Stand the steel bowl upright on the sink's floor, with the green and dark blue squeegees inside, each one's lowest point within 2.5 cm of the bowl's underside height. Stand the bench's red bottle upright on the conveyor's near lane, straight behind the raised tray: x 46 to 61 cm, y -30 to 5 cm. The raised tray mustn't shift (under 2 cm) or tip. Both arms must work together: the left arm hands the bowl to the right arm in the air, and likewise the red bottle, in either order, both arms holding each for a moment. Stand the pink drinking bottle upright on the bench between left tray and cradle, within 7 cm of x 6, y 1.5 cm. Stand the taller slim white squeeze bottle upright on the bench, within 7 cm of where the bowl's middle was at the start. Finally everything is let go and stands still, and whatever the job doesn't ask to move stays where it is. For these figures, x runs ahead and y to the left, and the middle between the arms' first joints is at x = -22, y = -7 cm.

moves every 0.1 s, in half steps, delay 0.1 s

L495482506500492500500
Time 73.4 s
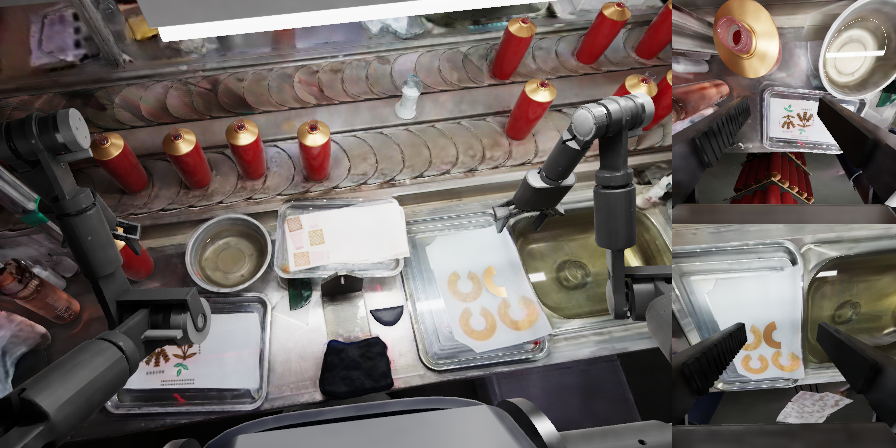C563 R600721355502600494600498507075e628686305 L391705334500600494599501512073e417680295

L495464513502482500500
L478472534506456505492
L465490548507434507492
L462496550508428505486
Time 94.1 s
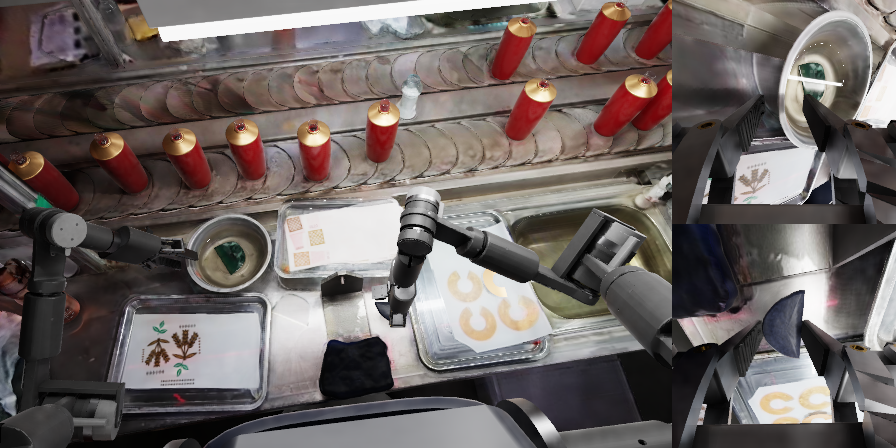C563 R532741315501600494506506600045e608682313 L412743346544589515585454526042e377701260

R495436510502520502490 L518534502e531512495
R495468506502510500490e496478518 L514520502500500498460
R496490504e501484512 L506506499500502498461
R502498502 L500500500500500500474
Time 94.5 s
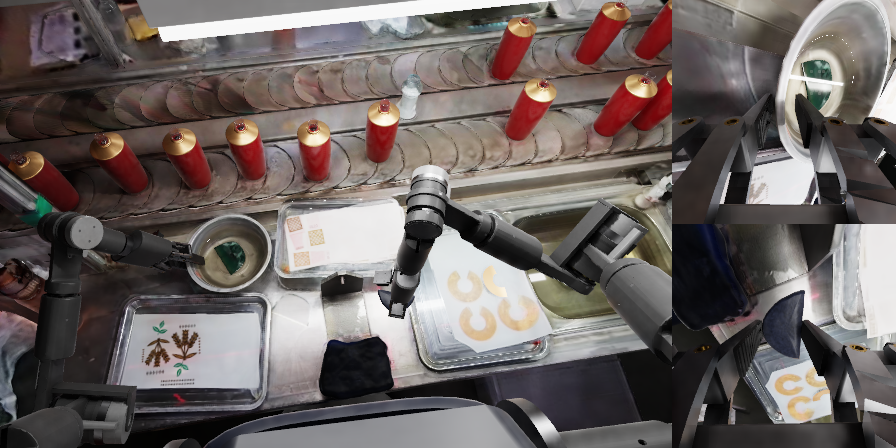C563 R532730316499600495518505598045e605679316 L415749346544589514585454525019e381703259

L500500500500498500489
L500500500500500500489
L500500500500500500489
hold
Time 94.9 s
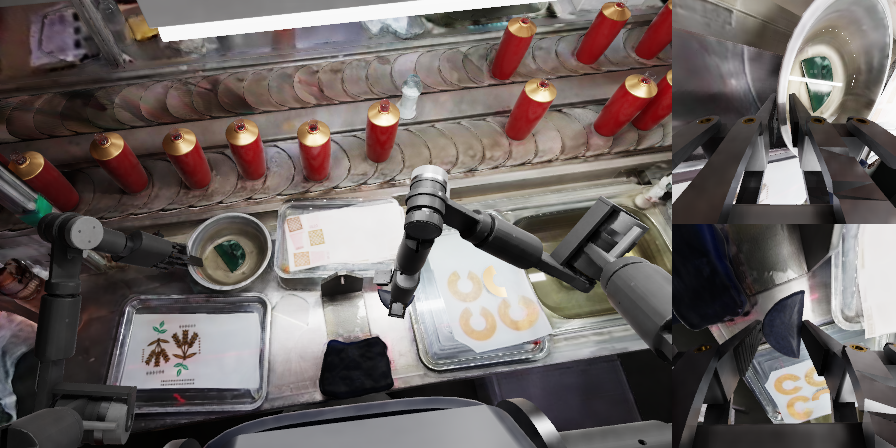C563 R532730317499600496518504598045e605678316 L415749346544589514585454526012e381703259

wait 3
R493488511498514504490 L500474504500500496490
R484476520495530506490 L499448506501500492490
R474460531493548507490 L503426512503498492490
R465446540491560511490 L506412517505498492490
R461442546491564513490e481488512 L532404520505504492490e530482554
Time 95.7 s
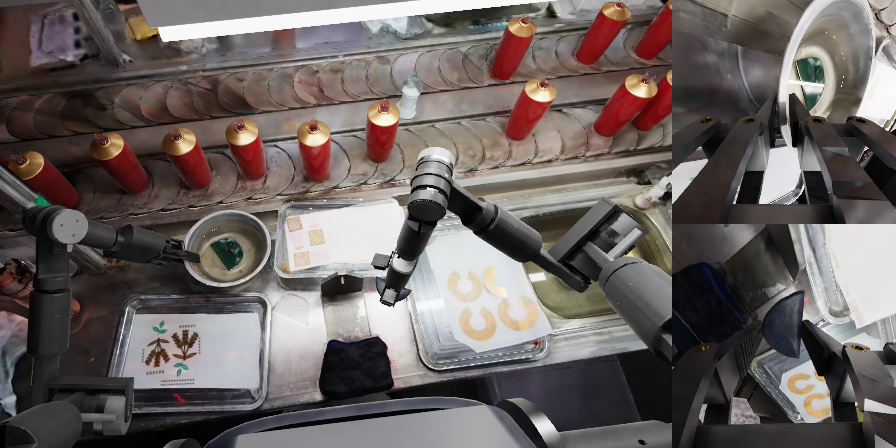C563 R528724321493600493544509589045e603678317 L416739346548586514582450527011e381701263

R461440546491566513490e481486512 L554398522505508494490e547476567
R461440548491566513490 L594428526504508496490
R461440548491566513490 L616462525502508498490
R459442548491566513490 L629480516502508498490
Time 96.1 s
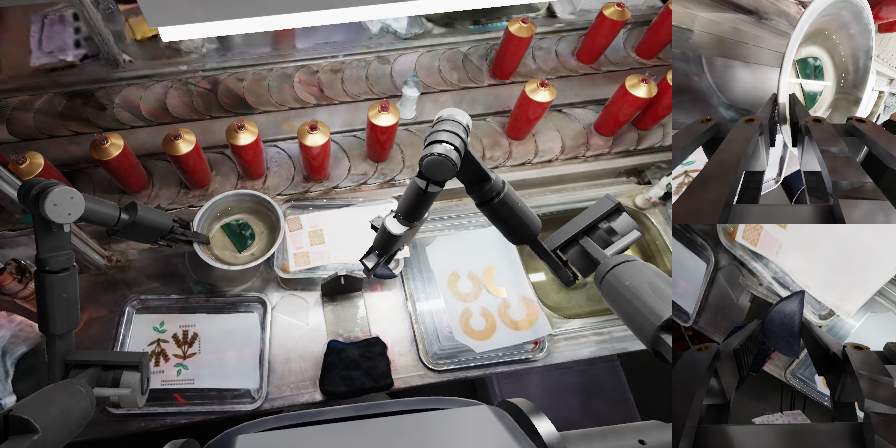C563 R520711331480598492581521555045e598676319 L429723350551585513582447523011e389698273

R457444548491564513490 L627486514502508498490e582496527
R441460558493564511490 L627488514500508498490e578492527
R426478568495564510490 L623488513500506498490
R419502564495552506490 L596492508500506500490
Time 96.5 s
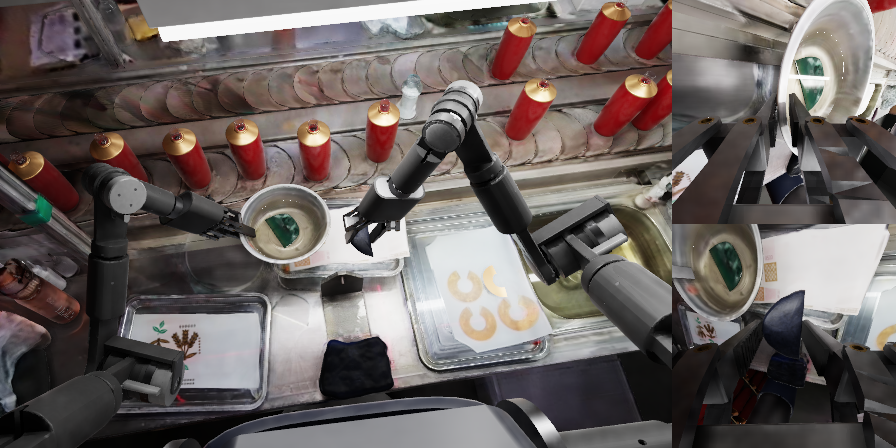C563 R510702344470595499595530508045e589674319 L455721354552585511582447519011e403696279

R417520563498542502490 L572492506
R435520545500530502490 L536494504e487490513
R453516527500518502490 L512496501e465494508
R477510512498508500490 L492502501
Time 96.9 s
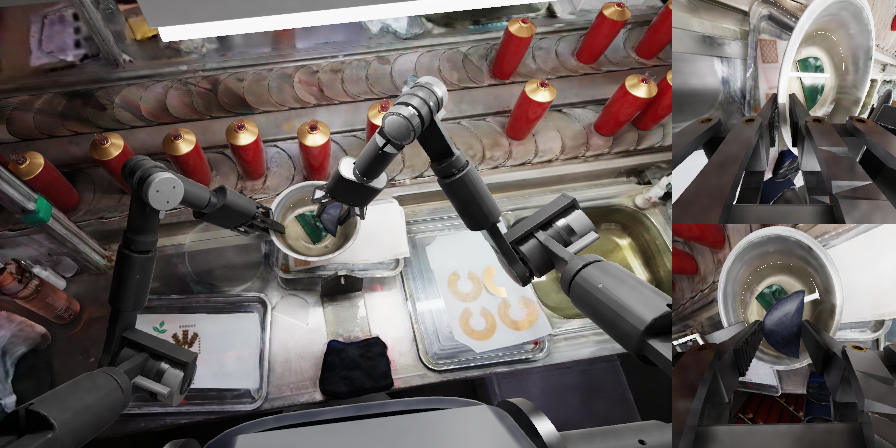C563 R495705356469595507593532479045e578673318 L468720355553584510582446518011e408695282

R492502501 L496500502
hold
hold
hold
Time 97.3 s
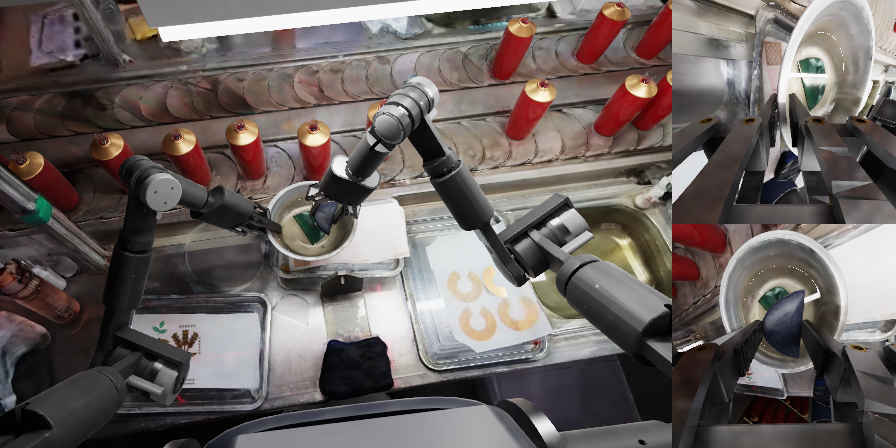C563 R493706357469595507592532477045e576672317 L467720355552585510583447518011e405694282

R494520501
R486540502
R482556502
R480564502
R484558500
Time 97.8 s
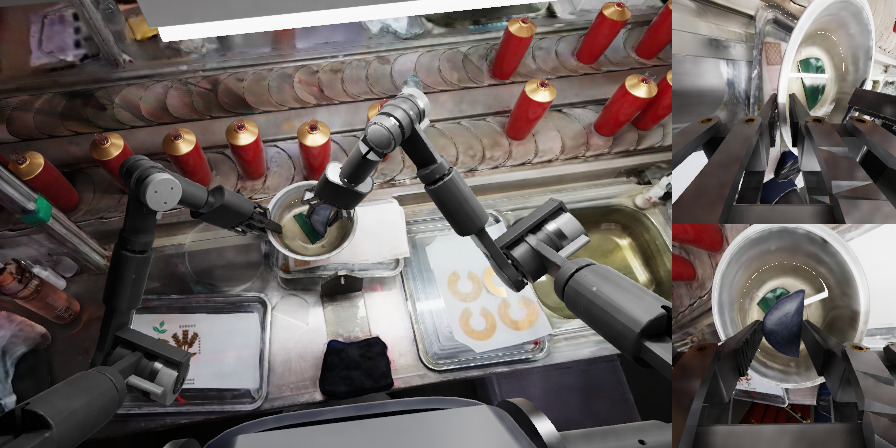C563 R490714359469595508592532477045e576674315 L467720355552585510583447518011e405694282

R486548500
R492526499500500498514e502498500
R496508496500500498512e503494506
R500500500500498498511
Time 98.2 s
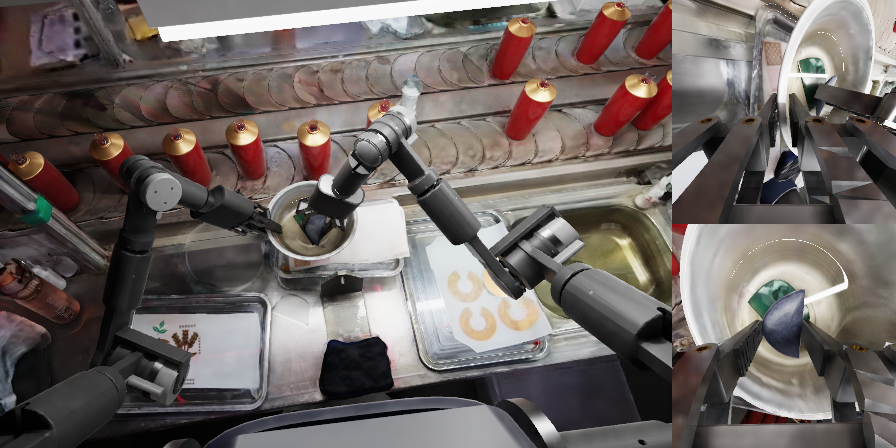C563 R487722358469595507592532477048e575677313 L467720355552585510583447518011e405694282

R502500502500500500505
hold
hold
hold
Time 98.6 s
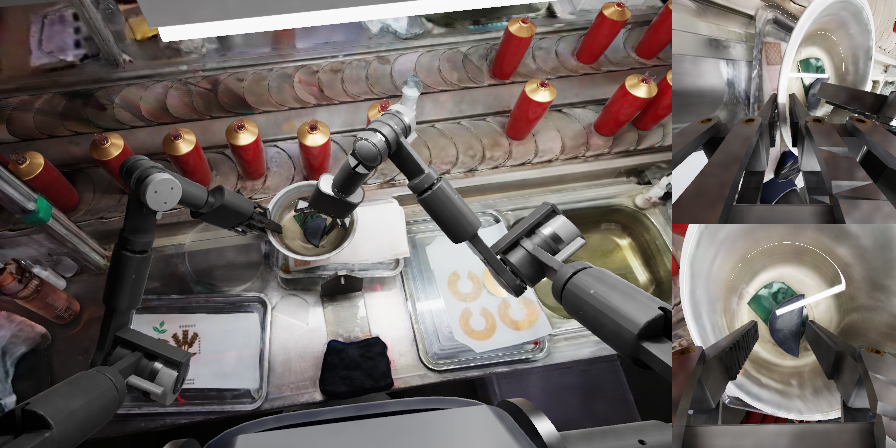C563 R487722358470595507592531477054e576676314 L467720355552585510583447518011e405694282

R510480497
R519458494
R537430494
R549412493
R574442490505500513495
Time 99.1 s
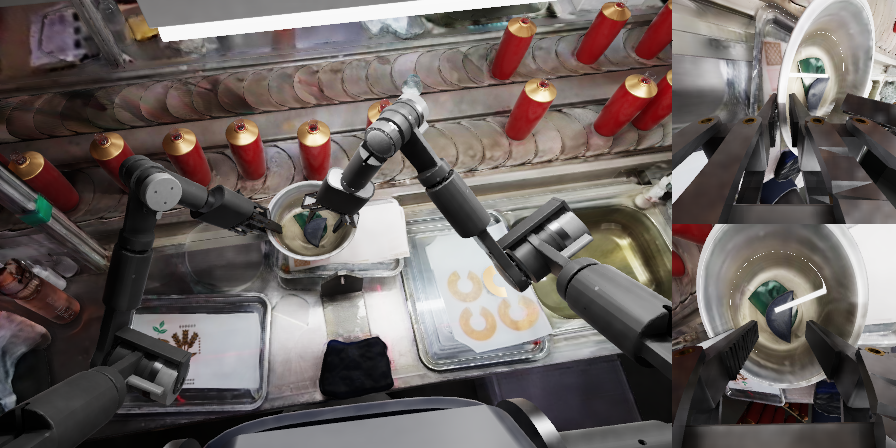C563 R493713356470595506592531477054e580675316 L467720355552585510583447518011e405694282

R594476484508500523495
R590524486506502521491
R561552491504502517495
R527560495501502508494
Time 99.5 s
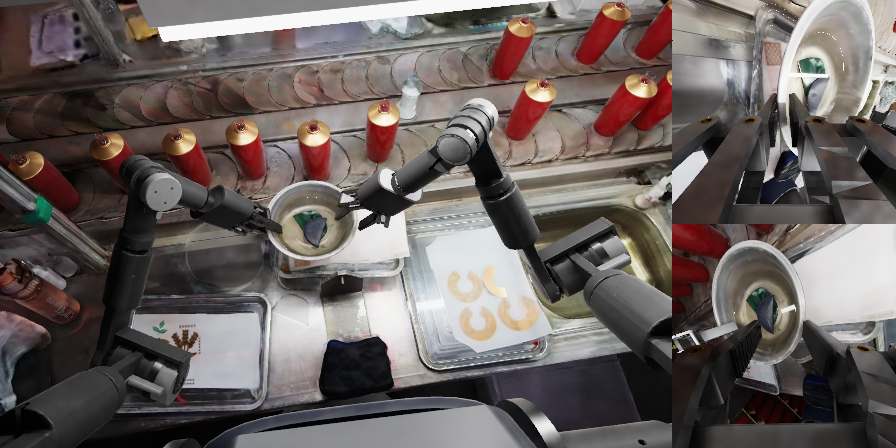C563 R508708353456589511587545480046e596683313 L467720355552585510583447518011e405694282

R498560502
R482550500e507512487
R480544500e505506492
R490524501500500500460
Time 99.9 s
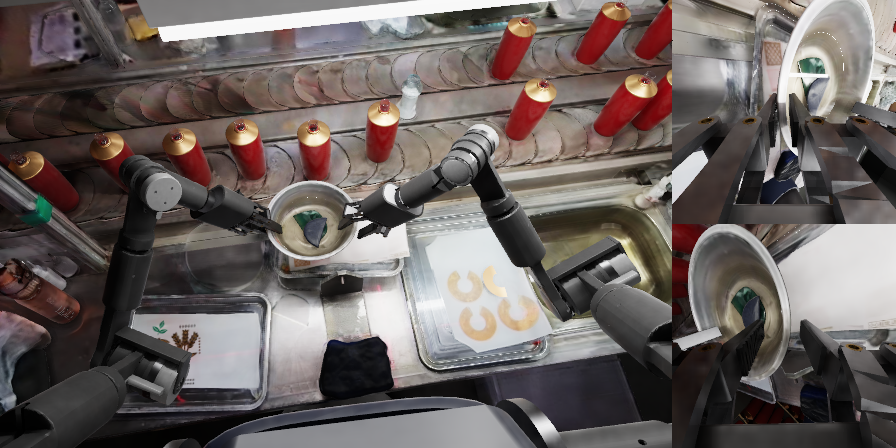C563 R507718354454588512586548479042e602689307 L467720355552585510583447518011e405694282

R498506498500500500460
R500502500500500500471
R500500500500498500489
R502500500500498500489
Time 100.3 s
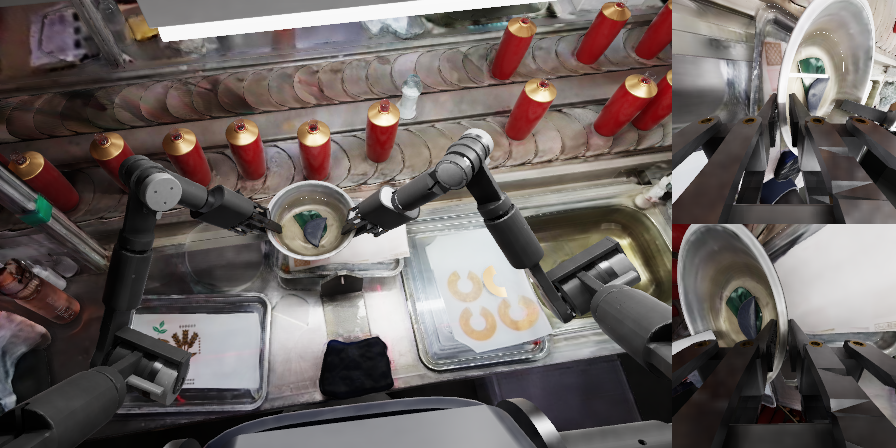C563 R507721354454588512585547478012e602690306 L466720355552585510583447518011e405694282

R500500500500498500489
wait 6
L500500500500502500529
L500500500500502500529
L500500500500500500526
L500500500500500500509
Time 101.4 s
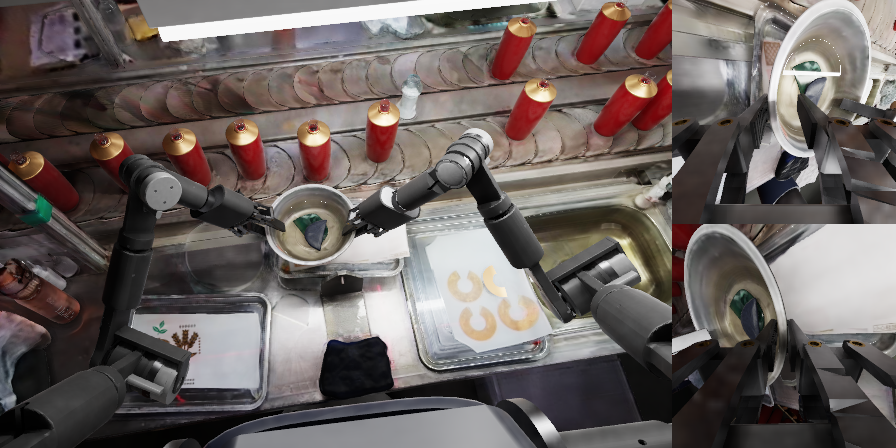C563 R507722354454588511586547480011e602690306 L467720355553584510583447517034e405694282

hold
hold
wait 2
L482478496
L467454492500502502500
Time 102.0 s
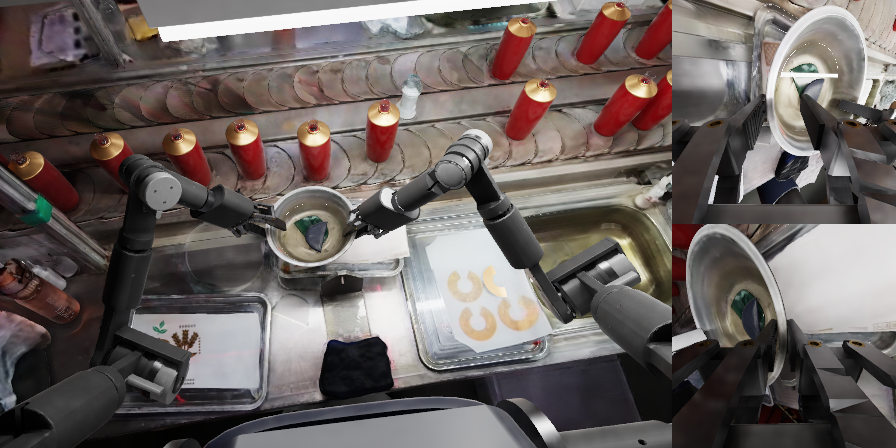C563 R507722353455589510586546479011e602690306 L466719355553584510583446517038e404693284

L442454482494526515500
L423464471489548529500e447414581
R528496503502500502490 L420484477486558535507e455402584
R558494506502500504490e565500495 L426504476484562538507
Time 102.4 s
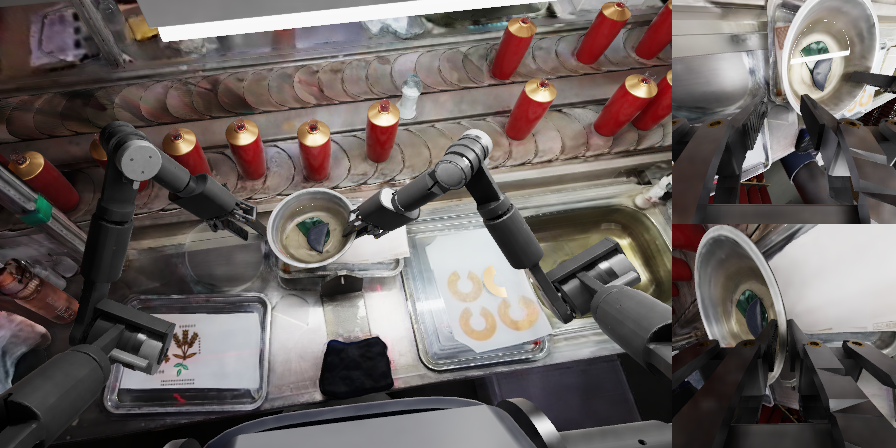C563 R508722353454588510586547479011e604690306 L455712349541591492591458498039e399682294

R597494513501502506490e602500485 L431512472482562540509
R625492518503502508490 L435512473484564538507
R637494519503502508490 L435512471484564538508
R641502513501504506490 L435514469484562538506
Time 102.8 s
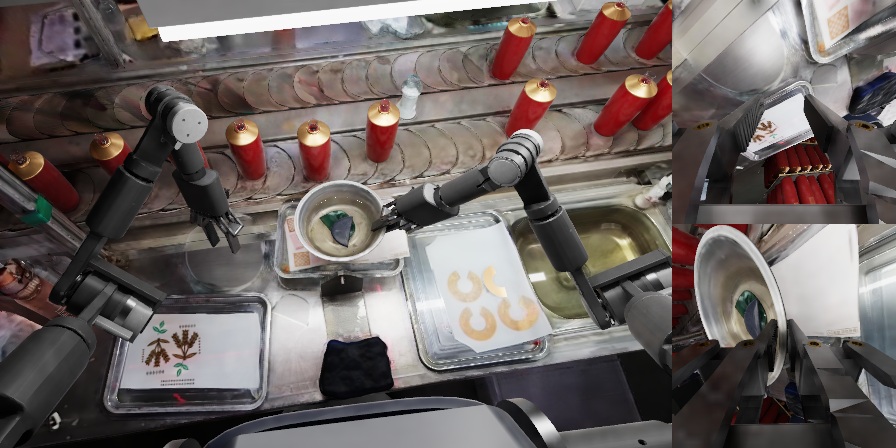C563 R526719356448585511582553480011e623690302 L440715342505595468588481456047e398667305

R640504507502504504490 L435514471484564538508
R640508503502504504490 L435514471484564540506
R639516495 L435514469484564538508
R640522487 L433516467482564538506
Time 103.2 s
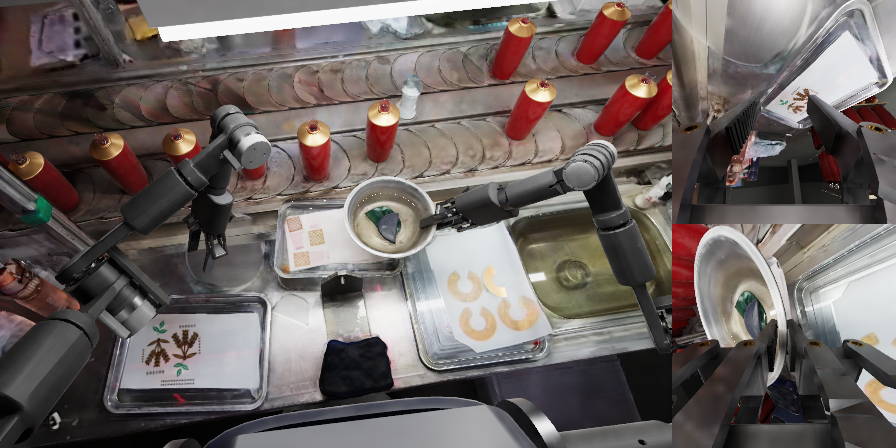C563 R553718357443581513579558480011e646688291 L425717336462585465561495421054e402662309

R639522483 L409522466484560534509e490562467
R637526481498504498490 L389524466487556531507e453580451
R637526481498506498490 L382532461490542519509
R636530475498504498490 L375526468495528510506
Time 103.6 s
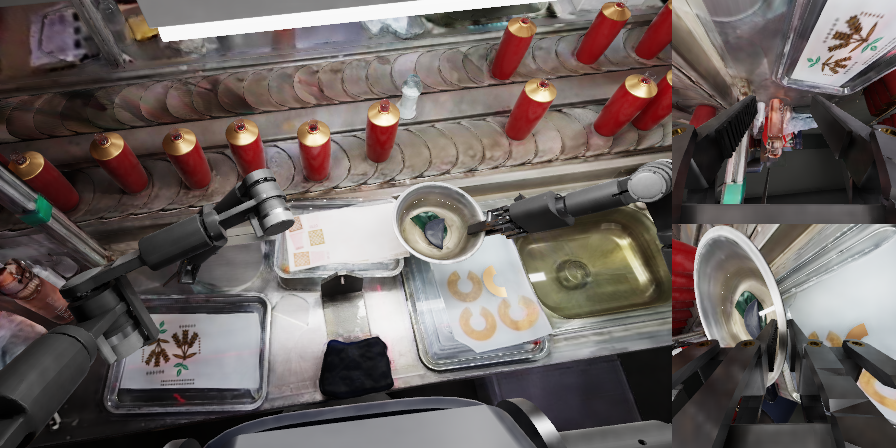C563 R580721354443581515578559480011e665682276 L406720330431570481523496403061e398671303

R635526477 L364522471498518504508
R637528477496504498490 L366524471500514502506e383532431
R635526480496506498490 L366520473500512502508e387524425
R633524482 L371522470498510502506
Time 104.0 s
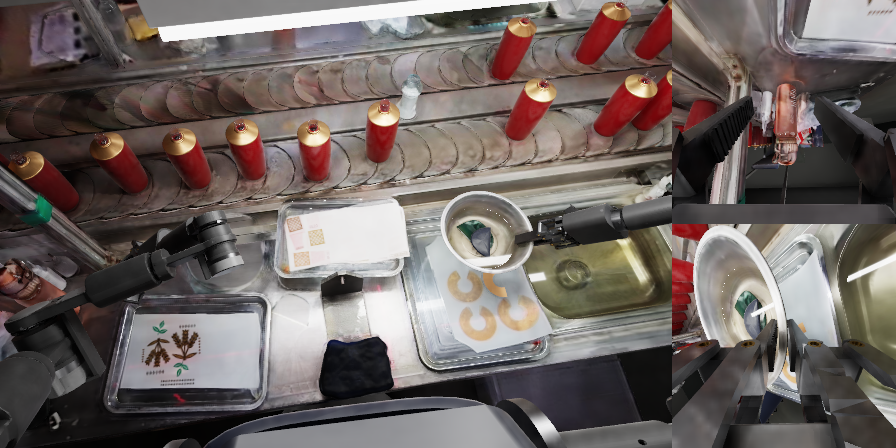C563 R607726350443581515578559479011e677675262 L379724325426567492507496400067e375678291

R632522484 L396514477500508502506
R632522488 L421508483500506502505e442508445
R630520492 L459504491e482524458
R629518494 L489506491
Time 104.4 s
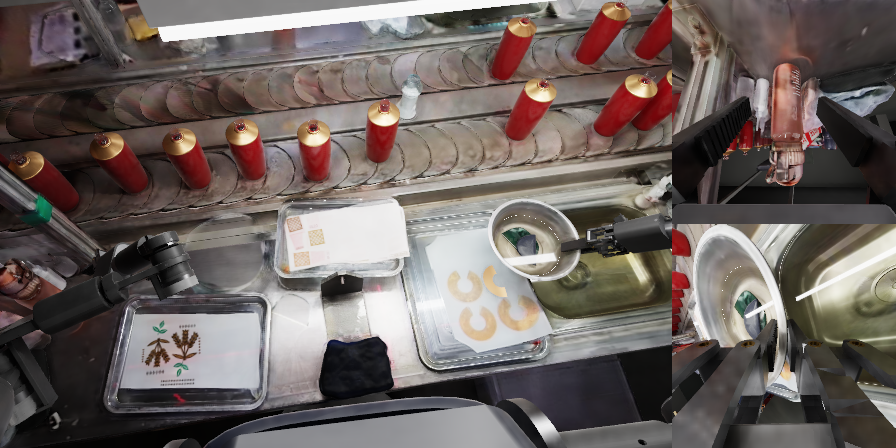C563 R635730347444581515578558478011e681672255 L360727322425566496501495400072e359679280

R627516496 L500504496
R621516497e506486519 Le516524484
R597512498e504490519 Le520532480
R568504501 L505506494
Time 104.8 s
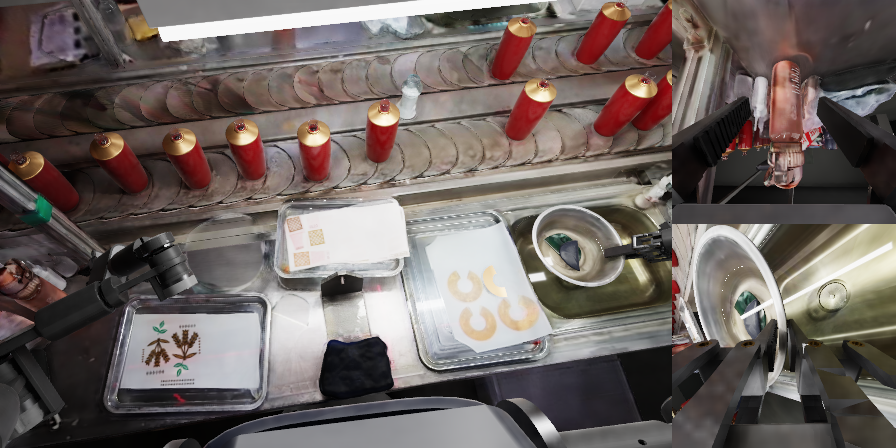C563 R660734345444582515578558477011e682669256 L360727321425566496501495400072e360682277

R534502502
R510500501
hold
hold
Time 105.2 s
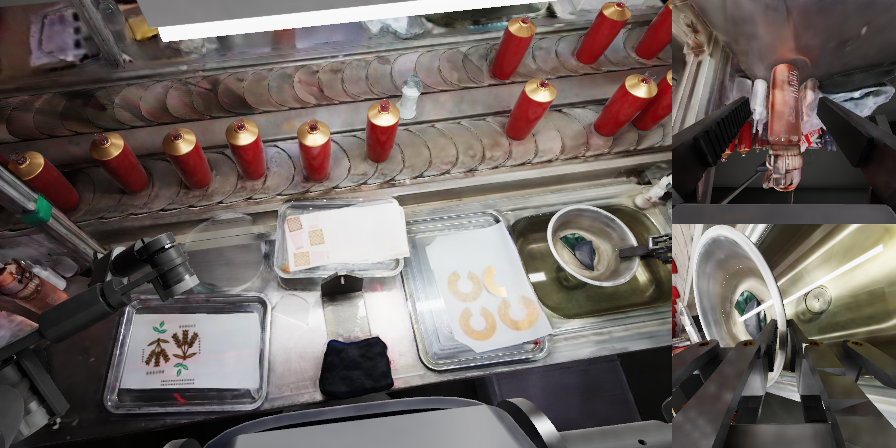C563 R667735345444582516578558476011e683668258 L360727321426567496501495400072e361684276

hold
hold
hold
hold
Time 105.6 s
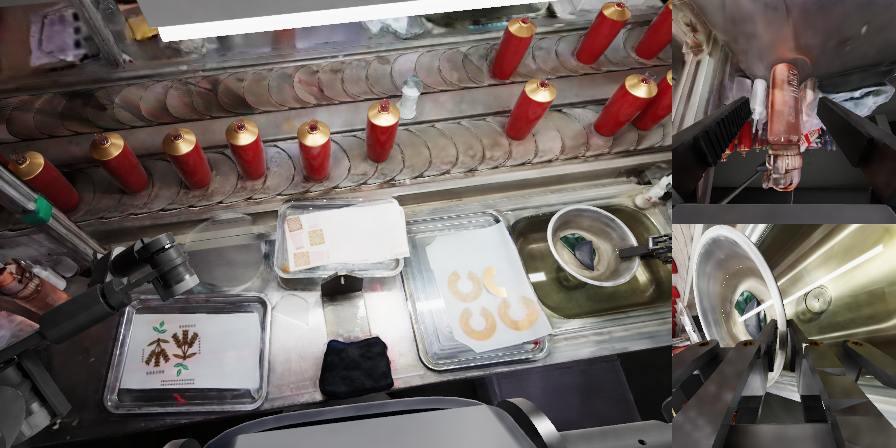C563 R667735345444582516578558476011e683668258 L360727321426567496501495400072e361684275

R502524500 L476504499
R504548500 L450510499
R504570500 L428514496e463504456
R504584502 L418516493e461506448
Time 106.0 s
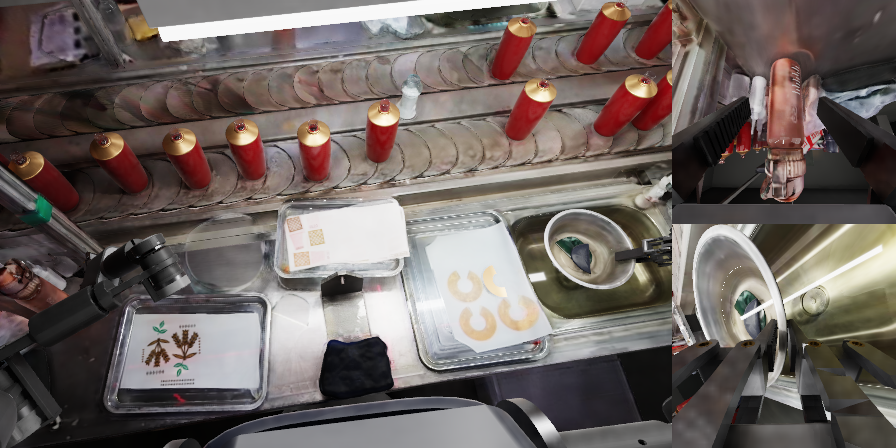C563 R667742346445582516579557478011e681669259 L354729321426567496501495400072e357683273

R502588502 L429518488
R502588504 L437512491
R500580504 L464504496502500502460
R497570506 L486500496502500502460e504512484
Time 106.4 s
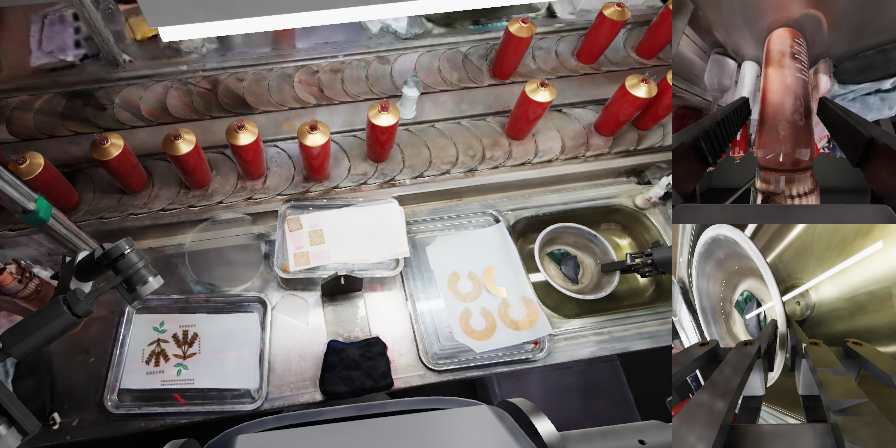C563 R669760345445582515579557478011e676675264 L341732320426567496501496400068e351683265

R498548504 L498500498500500500460e513518489
R495530506 L502504498500498498460
R498522504 L502502500500500500460
R498520502 L500500500500500500460
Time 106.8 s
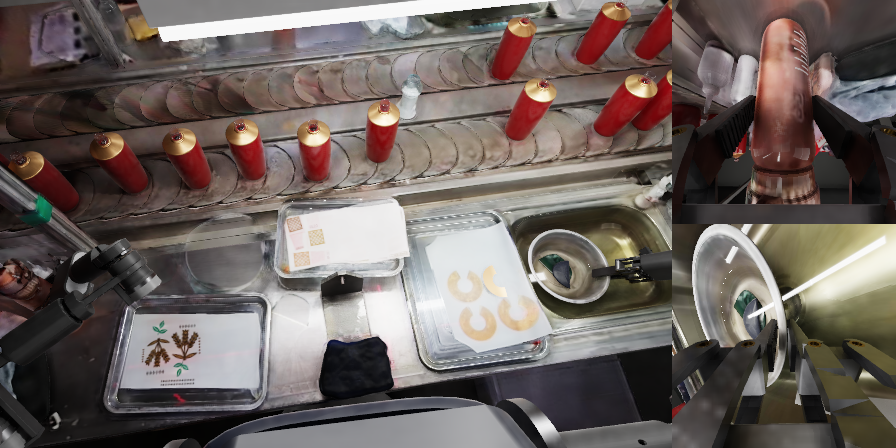C563 R669770346445582516579557477011e672678269 L339731320425566497501496400060e351684263

R498510502
R498502500 Le508508497
Le508510497
hold
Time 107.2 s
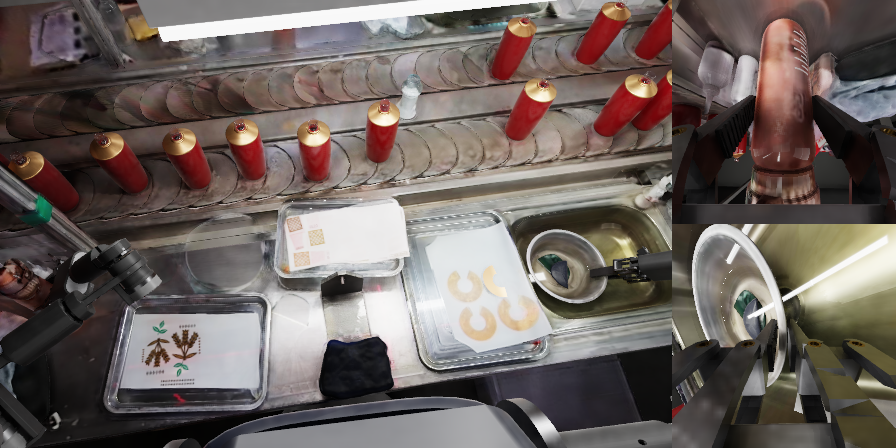C563 R669771346444581516578558477011e671678270 L339731320425566497501496400060e351685263

hold
hold
R498502500500500498526 L520478502
R498502500500500498526 L540458506
R500500498500498500523 L581456517500482500490
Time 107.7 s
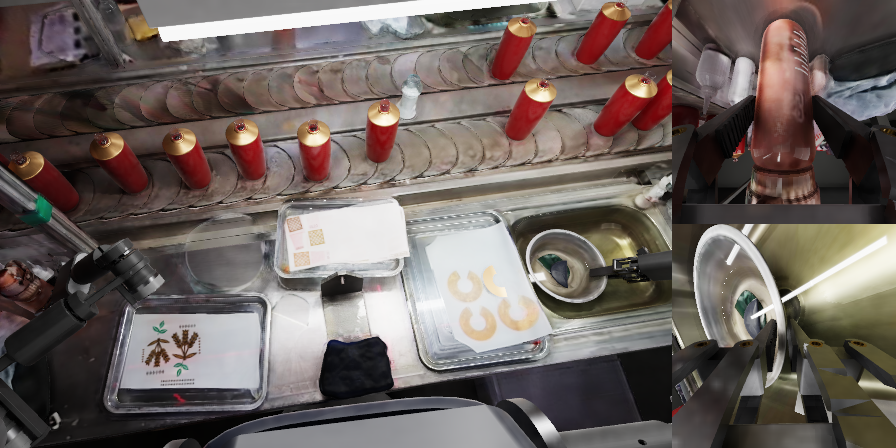C563 R669771346445582516578558477021e672678270 L342730319425566495502495400060e355686265

R500500500500500500506 L610460522500464500490
R512482499 L633478533502456500490
R523466492 L639486531502448500490e671502593
R531454493 L642492526500448500490e670484581
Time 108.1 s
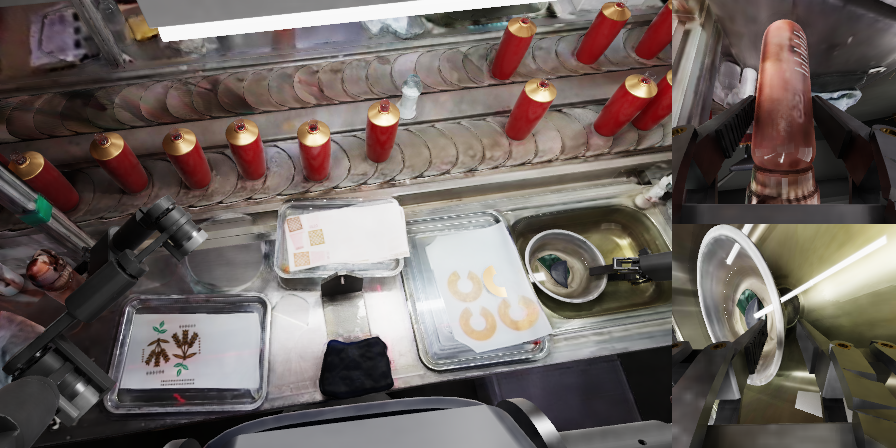C563 R670769346444582516578558477035e673677269 L363723322428565475530496405060e378688282

R531450491 L645494518500446500490
R519436496 L644494512500448500490
R506422499 L644494506498448498490
R496412502 L643494499498448498490
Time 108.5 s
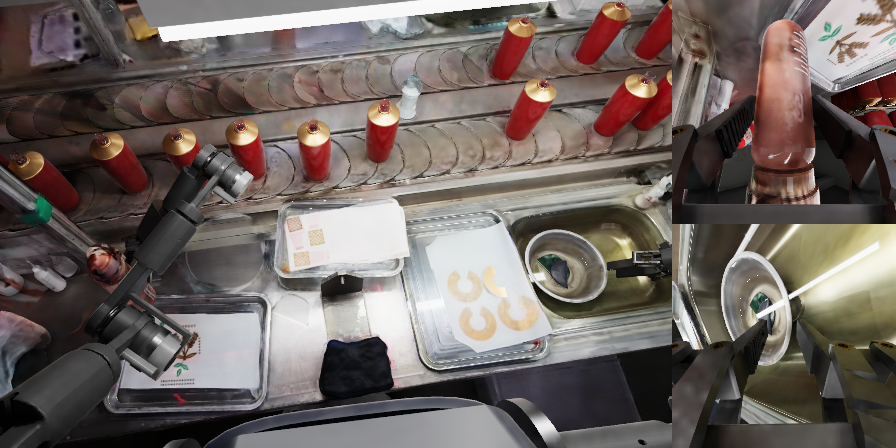C563 R674757345444581517578558477035e677672266 L391723325443564448566498425060e408681296

R487406505 L643492497498450500490
R489426505 L642492489498450500490
R494448501 L639490481498452500490e534416540
R496476500 L630490472500454500490
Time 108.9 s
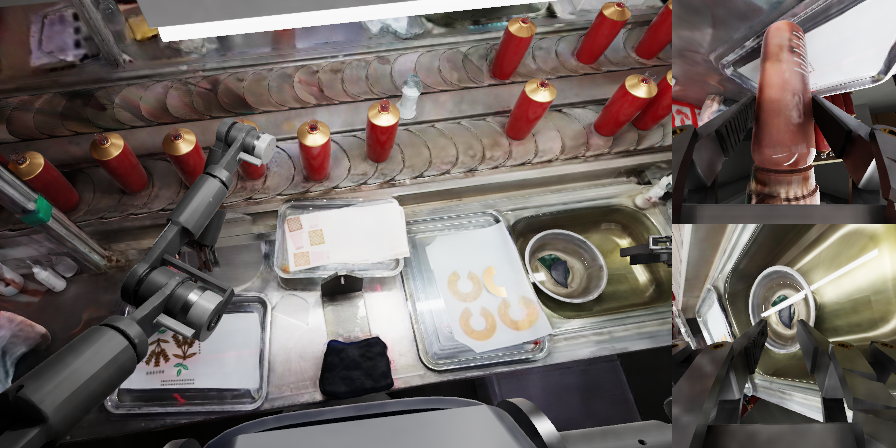C563 R672740347444581517578558477035e682667261 L421723323468564430590498457060e426665305

R500494500 L618492469500456504490
L619500457500456500490
L610498450500458502490
L619504441498458498490
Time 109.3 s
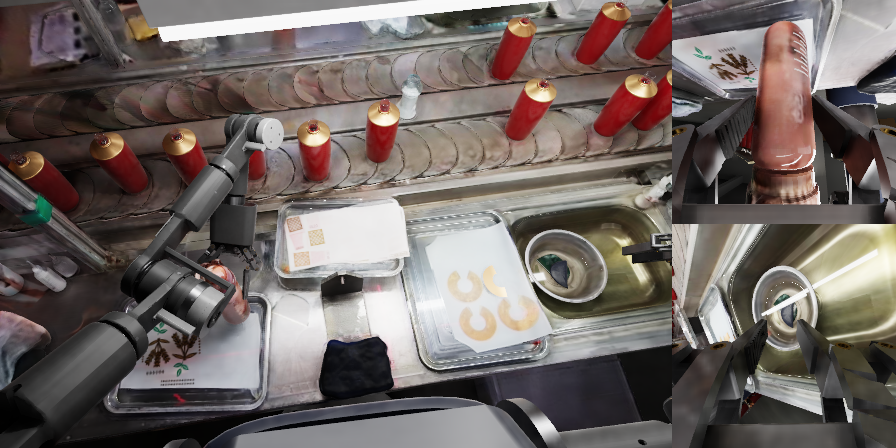C563 R672738347445582517578558477035e683666261 L447721316492564423600502491060e428664305

L615506440500460500490
L607510445500464498490
L594516452500470498490
L558530470498484498490
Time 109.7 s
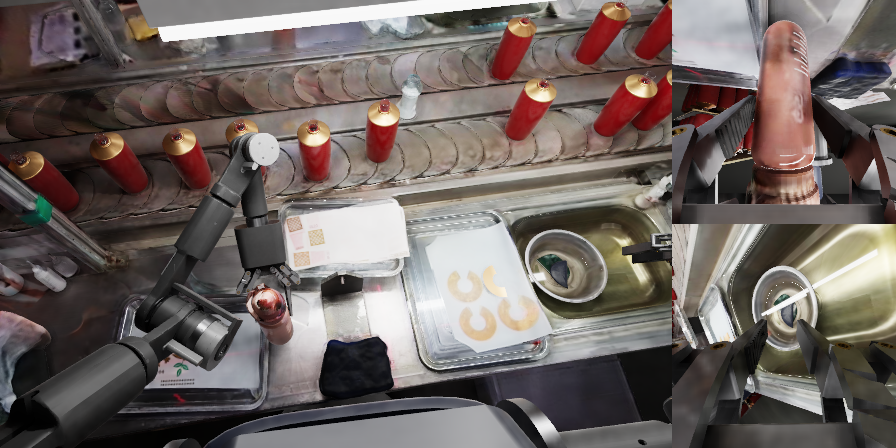C563 R672738347445582516578558477035e683666261 L471723305515564425598502521060e428678296

L524544484
L507536493e469504507
L500524496e460500512
L490516503
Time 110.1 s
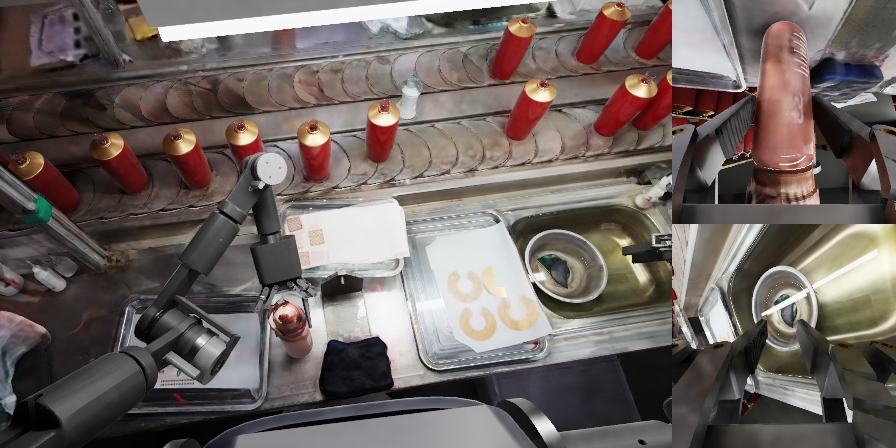C563 R672738347445582516578558477035e683666261 L478729301519562424597500524060e427682293

L494506501
L498504502
hold
hold
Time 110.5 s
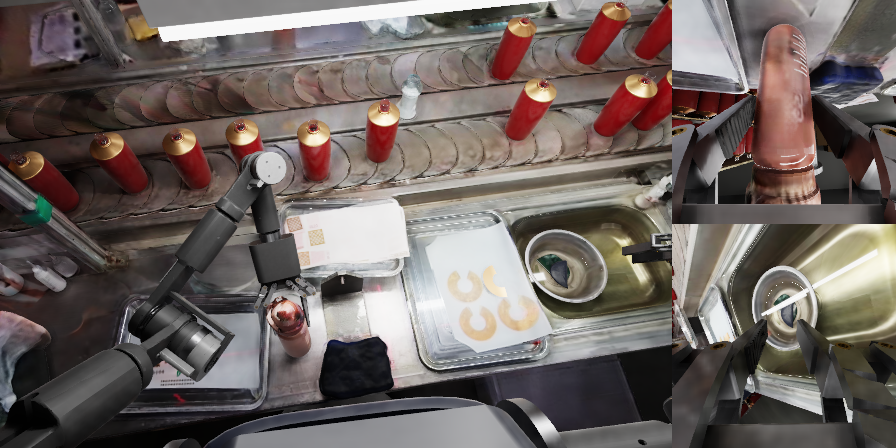C563 R672738347445582516578558477035e683666261 L477730301519563425597500524060e425681295

hold
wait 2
L498502500502498500515
L498502500502498500515
L498504500500500500515
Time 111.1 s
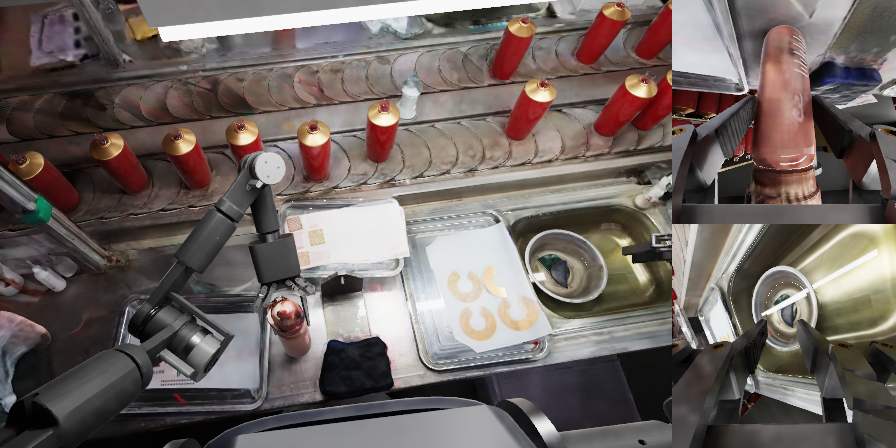C563 R672738347445582516578558477035e683666261 L477730302519564425597500525064e425681294

L498502500500500500507
hold
hold
hold
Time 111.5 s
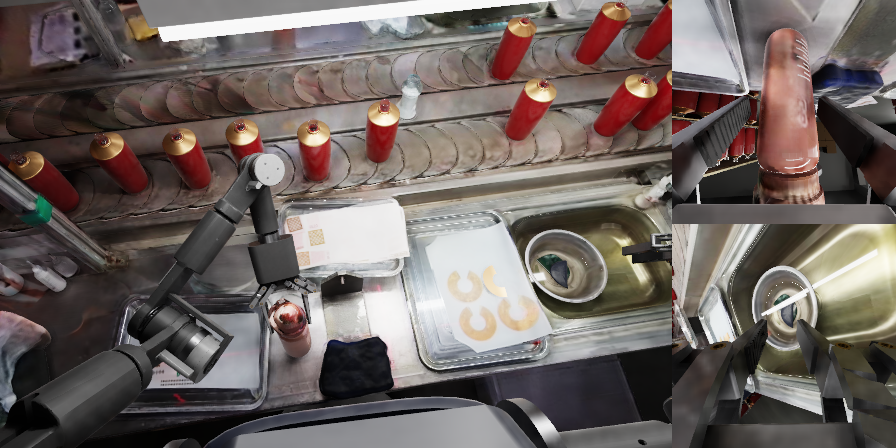C563 R672738347445582516578558477035e683666261 L477731302519564425597501525072e424681294

L493490525
L486480553
L469474577506502503500
L456474588510504503500e477404568
